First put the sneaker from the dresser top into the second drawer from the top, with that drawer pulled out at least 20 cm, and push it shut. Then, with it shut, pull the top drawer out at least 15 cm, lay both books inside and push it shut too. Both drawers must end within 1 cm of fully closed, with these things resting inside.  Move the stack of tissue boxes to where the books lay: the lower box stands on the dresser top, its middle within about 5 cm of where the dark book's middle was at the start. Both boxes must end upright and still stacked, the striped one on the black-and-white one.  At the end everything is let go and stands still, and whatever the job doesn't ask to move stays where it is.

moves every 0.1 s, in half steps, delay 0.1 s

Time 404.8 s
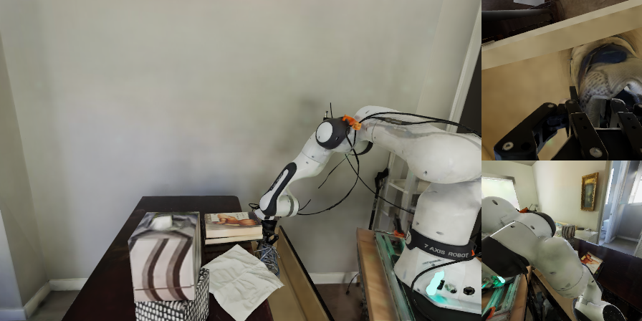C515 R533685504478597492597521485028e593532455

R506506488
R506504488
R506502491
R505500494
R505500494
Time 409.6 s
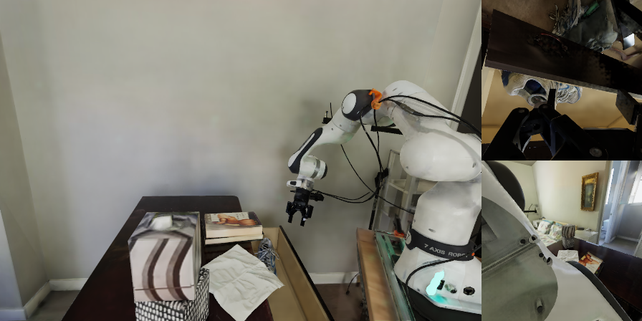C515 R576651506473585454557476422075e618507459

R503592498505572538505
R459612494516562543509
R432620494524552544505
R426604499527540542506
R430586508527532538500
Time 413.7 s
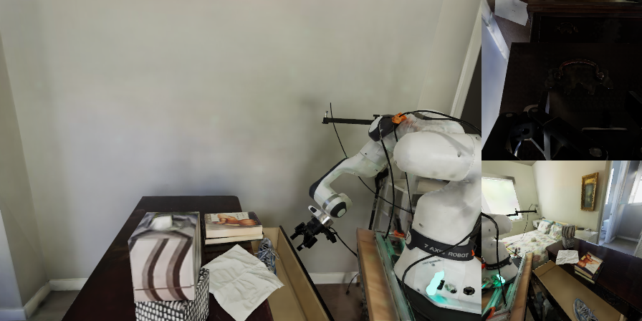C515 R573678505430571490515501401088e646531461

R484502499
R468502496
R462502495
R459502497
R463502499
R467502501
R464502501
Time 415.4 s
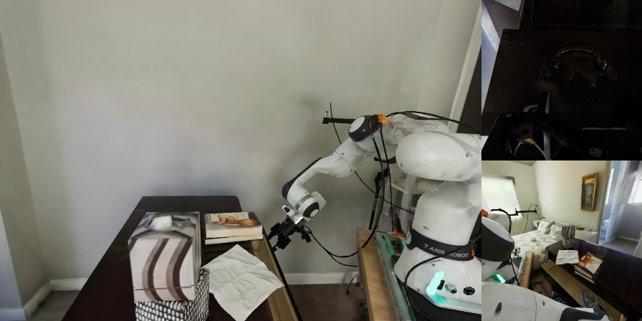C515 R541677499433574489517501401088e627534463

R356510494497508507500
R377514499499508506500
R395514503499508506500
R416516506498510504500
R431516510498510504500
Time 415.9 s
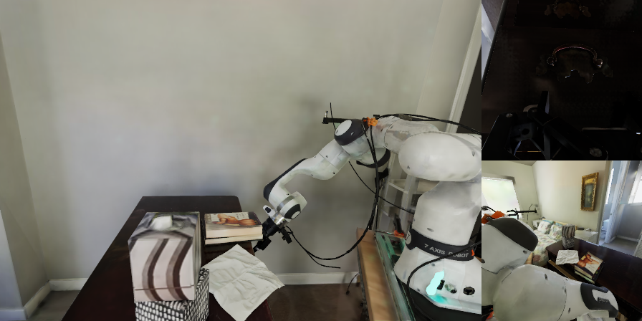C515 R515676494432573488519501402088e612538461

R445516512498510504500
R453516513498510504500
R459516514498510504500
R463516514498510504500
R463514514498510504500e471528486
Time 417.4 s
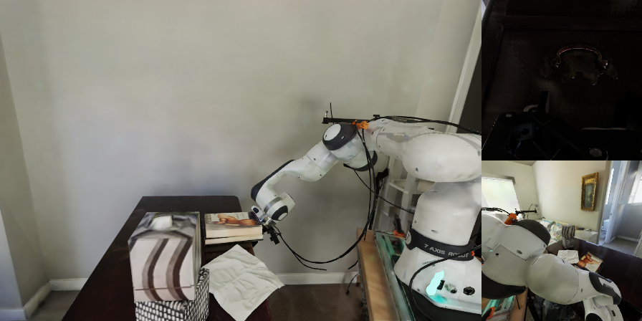C515 R502677494432573490516501401088e600541457

R486510505
R487506502
R487504499
R489500498
R489498498
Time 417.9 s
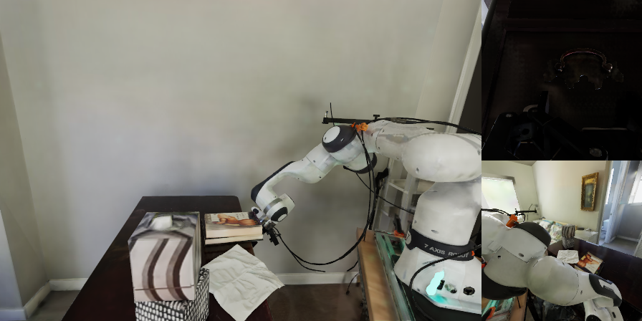C515 R502678495431572491514501401088e601543457

R488498496
R488498496
R513488501
R537476503498500504500
R553452506497500507500
R572430508497500507500
R572398505497498507500
R565374498499498506500
R549368490
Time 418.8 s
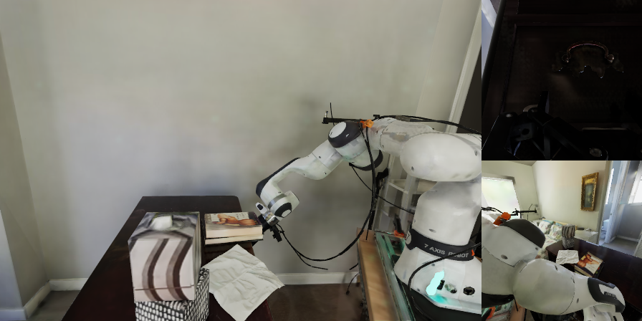C515 R506671498428569491512501401088e607539459

R541374481498496501500
R526416474
R514454471499496496500
R509482474498498494500
R502494479498500494500
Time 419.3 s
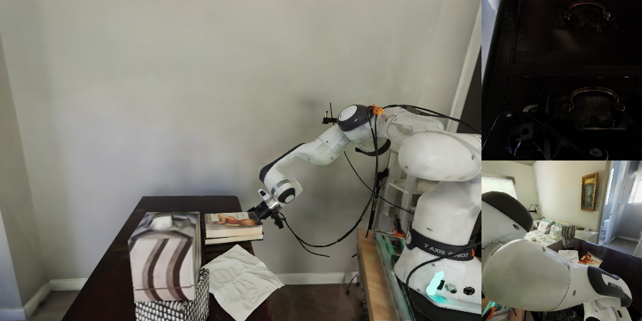C515 R505654498425566490514501401088e612526461

R511498488498500494500
R517496496500500493500
R517496496
R517496496
R517496496
R517496496
R517496496
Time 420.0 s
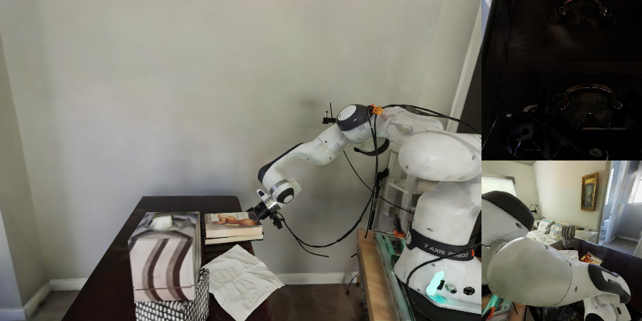C515 R503654496426566490514501401088e611526461

R517496496
R517496496
R516498498
R514502502
R510502503
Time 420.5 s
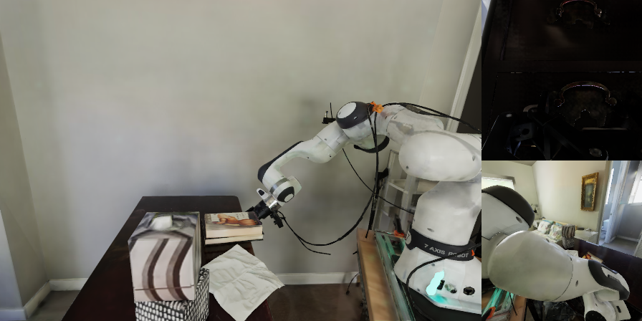C515 R505653495428568489515500401088e611523461

R504502502
hold
hold
hold
R498500501500502503460
R498500501500502503460
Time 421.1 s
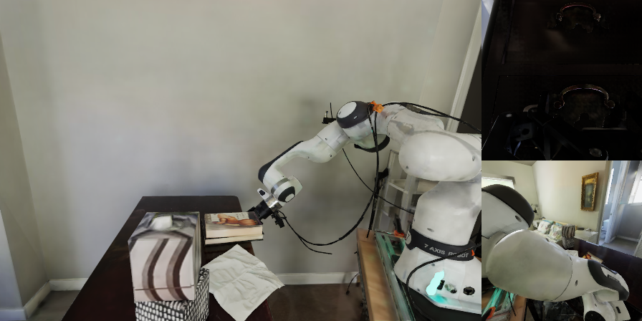C515 R506654495428569489515500401088e611523461

R496500501500500503460
R494498499500500503460
R493500497500500503460
R493500497500500503460
R493500497500500503460
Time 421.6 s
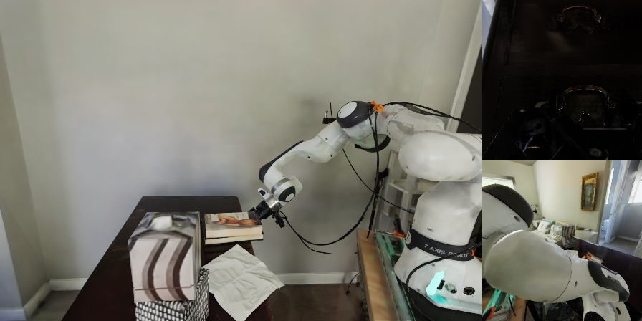C515 R506654496428569490514500401070e611523461

R493500497
R493500497
R493500497
R493500497
R502500499
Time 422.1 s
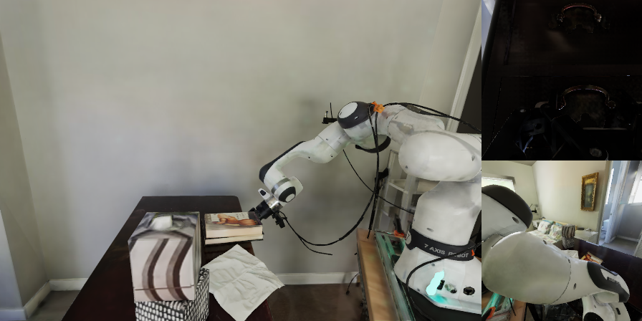C515 R506654496428568490514500401070e612523461

R513500501
R537500503
R562500508
R597500512
R625500517
R646500519
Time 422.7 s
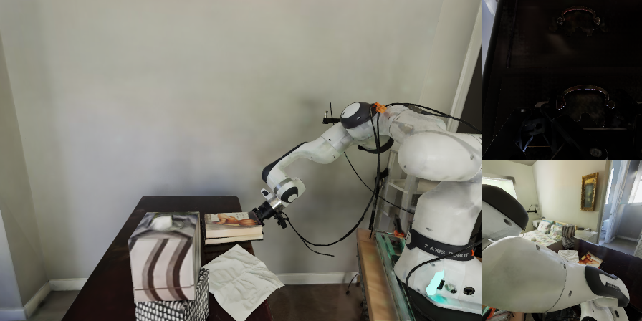C515 R509654496426567490513500401070e615524462

R659500520
R664500521503498493490
R664500521501496492490
R646496517501494492460
R629494509500494493460
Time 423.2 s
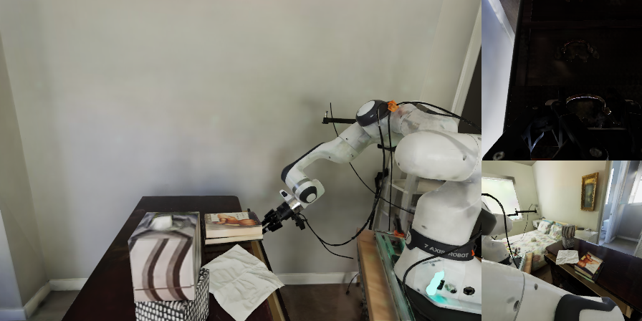C515 R533655501425565492511500401049e631521463

R606494504501492492460e542458490
R500500500500500500462
R500500500500500500471
R492502499500500500480
R510510503501500494489
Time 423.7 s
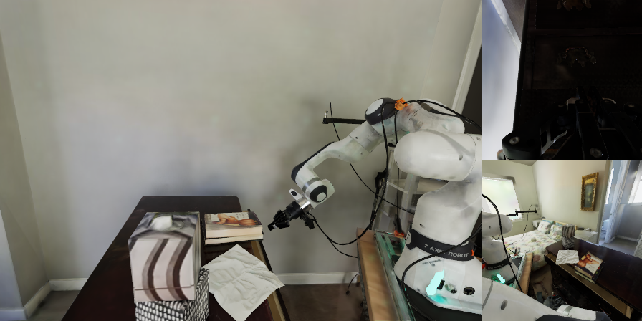C515 R541653502423563492510500401006e639519462

R520514508501500494500
R521512509503500493500
R521512509503500493500
R507486507502500486500
R492458503504498478500
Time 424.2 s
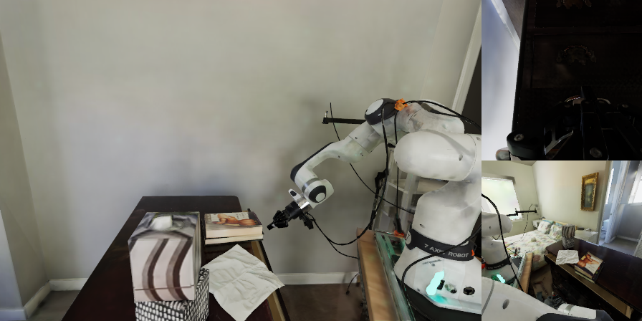C515 R540653502423564493510501400000e637518462

R469426498504496470500
R450400491505494462500
R435396487504492458500
R432402484506492457500
R435420485506494457500
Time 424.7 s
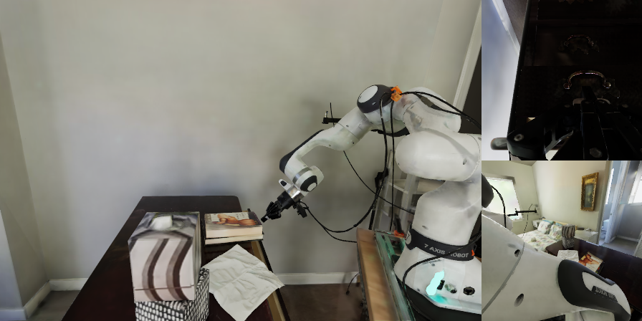C515 R530642502432573493512501401000e625507459

R438434488506496459500
R451464493506498467500
R460490499504500475500
R475516506501500484500
R483534514500502490500
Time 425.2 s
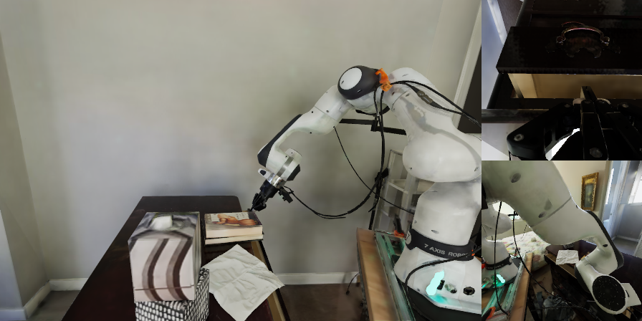C515 R516634497448585493515501401000e602494450

R488542518501502494500
R483548517
R478546518
R475542517
R474538516
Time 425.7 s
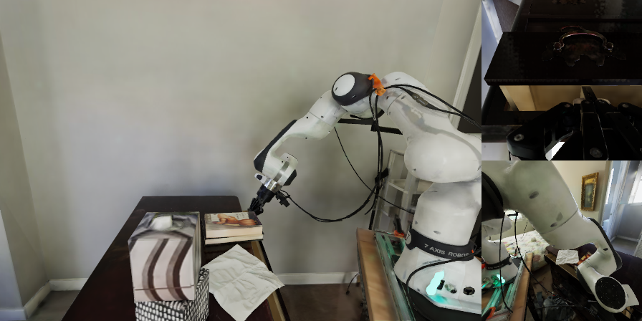C515 R514640497449586492515500401000e598498451

R474536516
R480526517
R485518518
R499510520504500495500
R511506519504500492500
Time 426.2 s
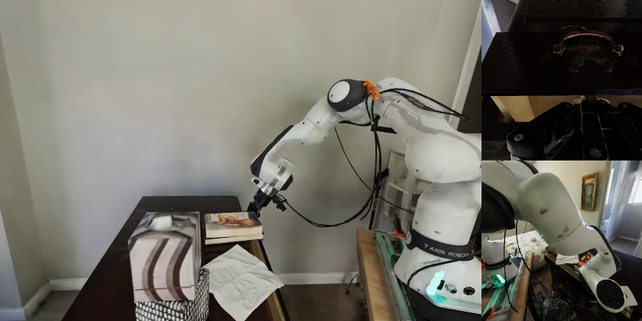C515 R511645496449586492515500401000e596503452

R519506521503502490500
R525506519504502488500
R544508520505502482500
R559508522505500477500
R583508524505500472500
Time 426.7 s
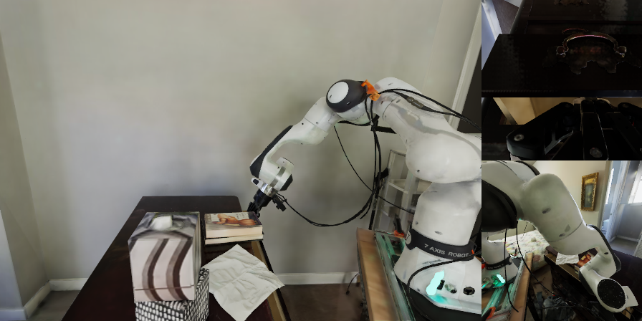C515 R512646497451587493515500401000e595503451

R603508525505500469500e483462475
R621504522506500467500
R633502521505500465500
R632498517503500466500
R625496514502502469500
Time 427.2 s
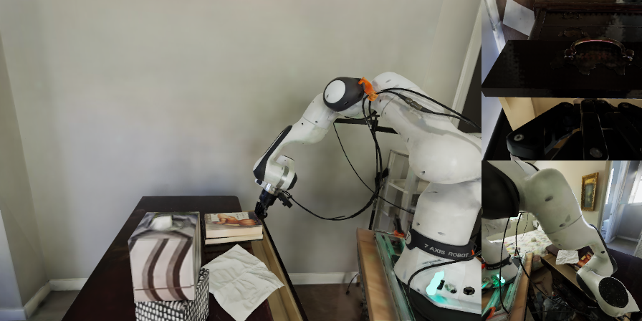C515 R524648501464593496515502401000e591499448

R607492510502502474500
R592490506502500479500
R573486502501500484500
R559484500499500488500
R548482498499500491500
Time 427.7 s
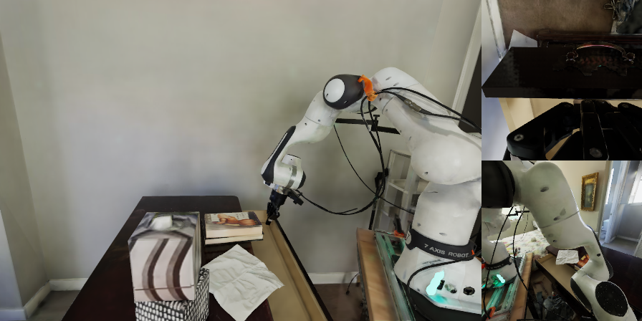C515 R540649504475597498515502401000e591496446

R545482498498500494500
R535482497
R529482496
R525482497
R523482498
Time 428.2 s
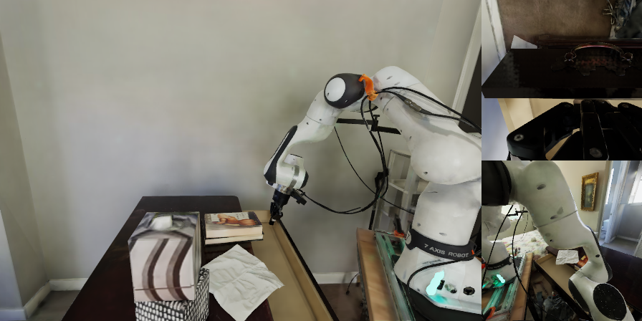C515 R543649504476597498514502401000e592495446

R522482497
R522482497
R520484498
R517488500
R513492501
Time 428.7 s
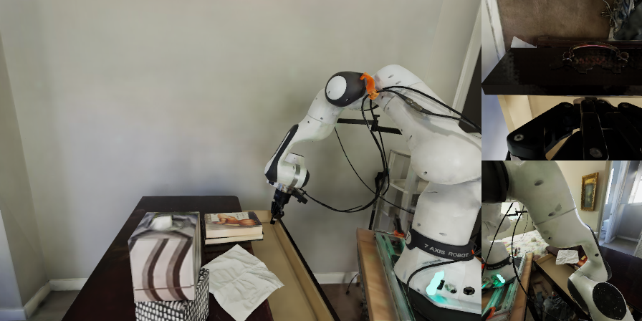C515 R545647504477597498515502401000e592494446

R511496502
R511498502
R508502501
R508502501
R508504501
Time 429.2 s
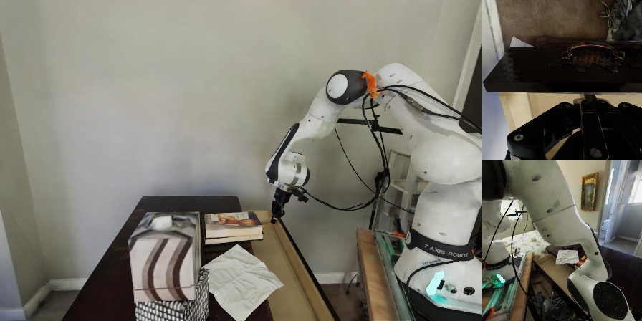C515 R545646503477597497515501401000e593492445

R508504501
R503474500500500497500
R498444501501498494500
R485416496503498493500
R470394489503498493500
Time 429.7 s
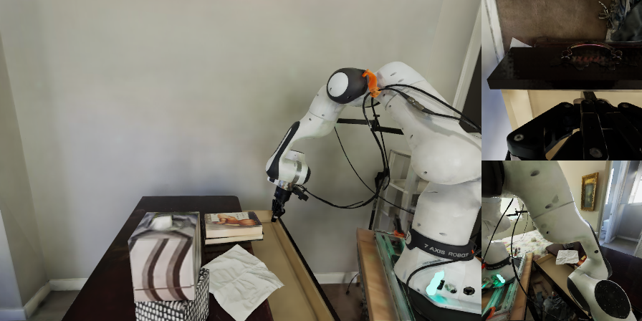C515 R545645503478597497515500401000e593491444

R434382468503496493514
R400376448503496493508
R371374435503494493513
R358374424503494493505
R354380422503494493513
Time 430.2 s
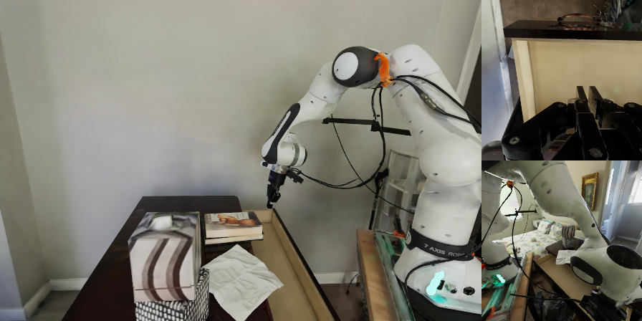C515 R536622499485599497517500401012e589477430

R357384422504494495511
R353398417505494494516
R347408415505494494510
R338428406504494492516
R332446401503494493509
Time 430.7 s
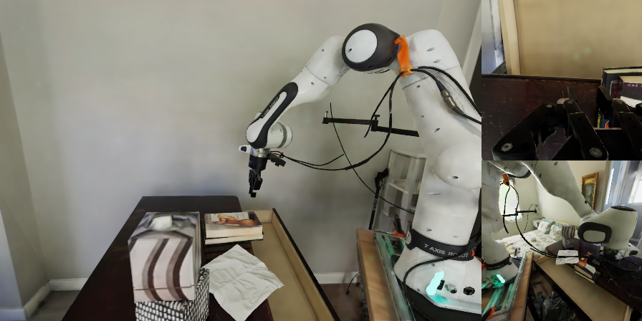C515 R515603484491600499520500402032e585469415

R329468393503494493516
R329486390504494495508
R329506386504494495515
R326524383504494495508
R329532383504492495513
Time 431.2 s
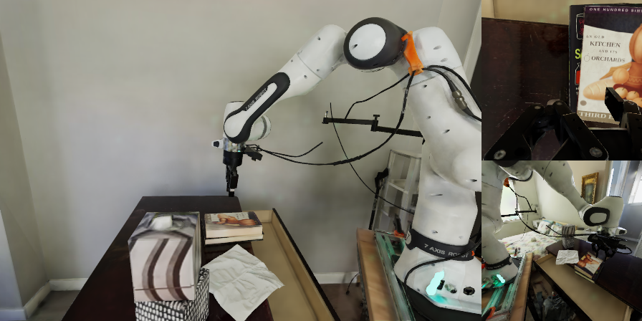C515 R492596463497600499522500402053e578470407

R329536383504492495507
R348532399502494496508
R366528414502494499500e431578490
R398522442e451562500
R425518463
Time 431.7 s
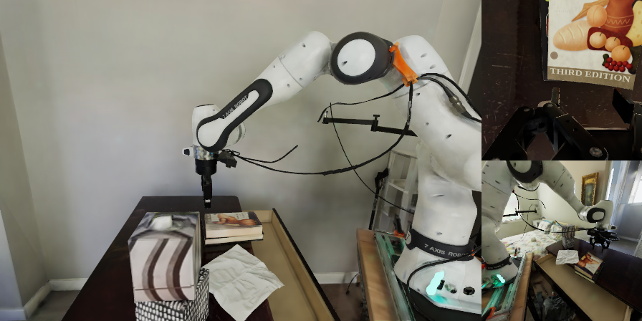C515 R473599447503600502524501403066e568478402

R441512476
R449510477496496505500
R452508473496496505500
R451508469496496505500
R455508471496496505500
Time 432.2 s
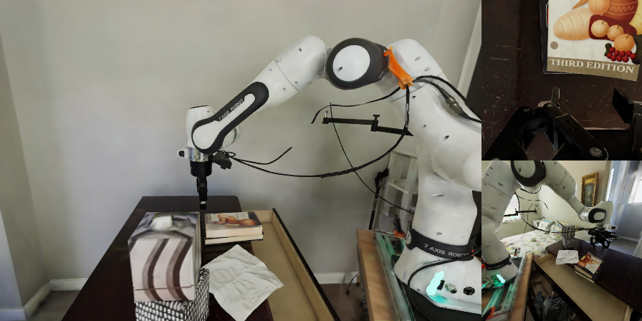C515 R469600445503600502525501403066e566481402

R465504481
R478500493
R490496503
R498494504
R503496500
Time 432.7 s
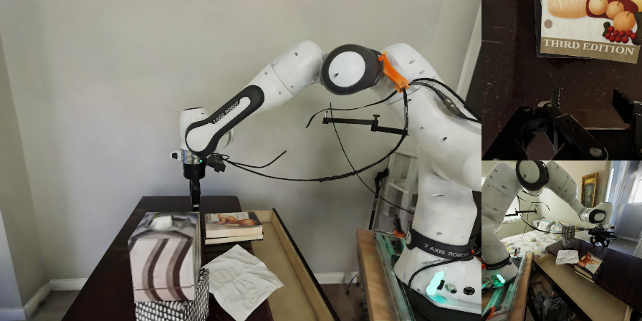C515 R463601443502600502526501404066e563484402

R503498498
R504498495
R504498495
R504498495
R504498495
R504498495
R504498495
R504498495
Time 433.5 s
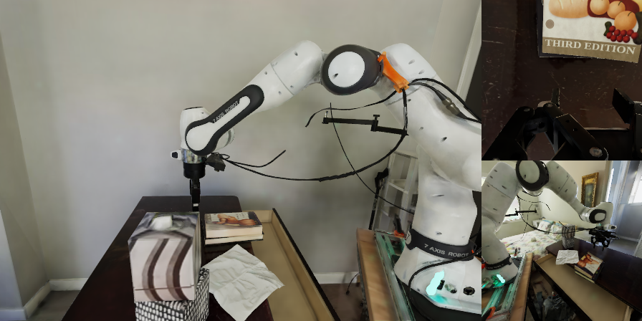C515 R463601443501600501526501403066e563484403

R505498497
R505498497
R504498499
R503498498
R502496499
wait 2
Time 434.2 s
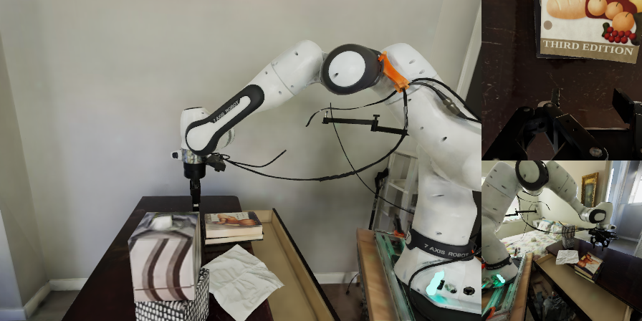C515 R464601443502600501526500403066e564484403

hold
hold
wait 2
R498532497
R495560493
R493588493
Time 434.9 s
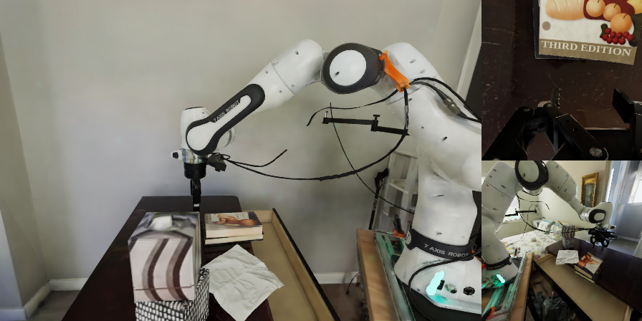C515 R465602442502600501526500403066e563484402

R488606494
R486608498
R484604502
R487590506
R489578508
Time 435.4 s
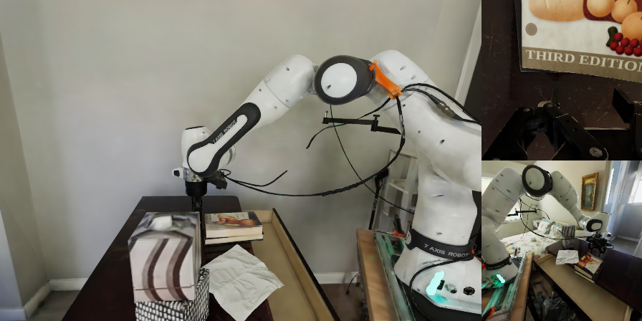C515 R466618440503600501526500404066e560490403

R494554512
R498536514
R506520515
R513514518
R520510518
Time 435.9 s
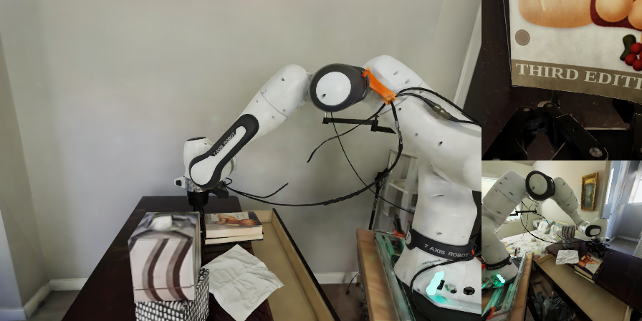C515 R468625441503600501526500403066e558494403

R526506516
R522502511
R522502511
R520502511
R518504512
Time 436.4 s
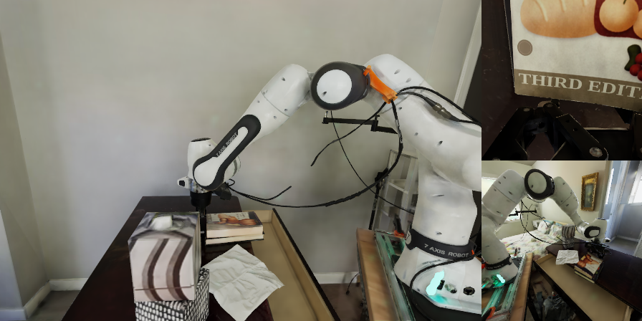C515 R469626441501600501526501403066e559493404

R509496509
R499490506
R498474501
R500460497
R508456497
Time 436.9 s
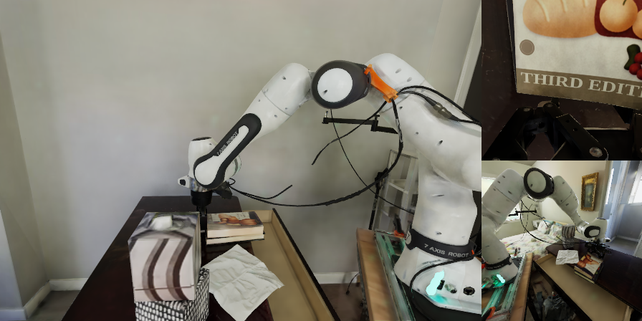C515 R469625442501600501526501403066e559491404

R515460497
R523474498
R531486502
R537496508
R541498513
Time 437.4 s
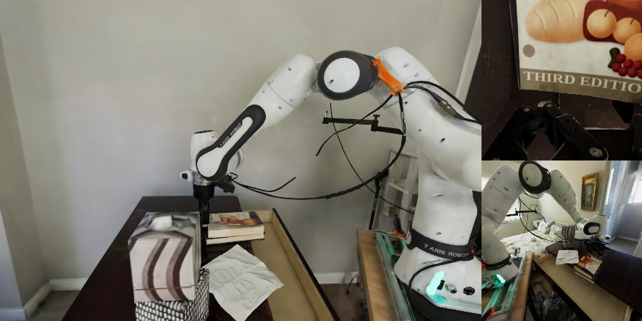C515 R472619441501600501526500403066e562487403

R547500518
R553498519
R553498519
R549496517
R542494514
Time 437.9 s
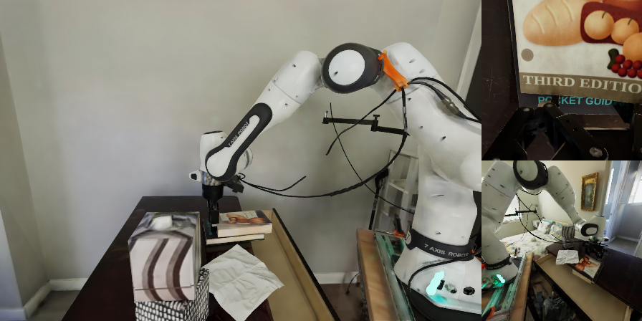C515 R480620443502600500526500403066e565483404

R536494513
R524496510
R514498510
R504498509
R499498508
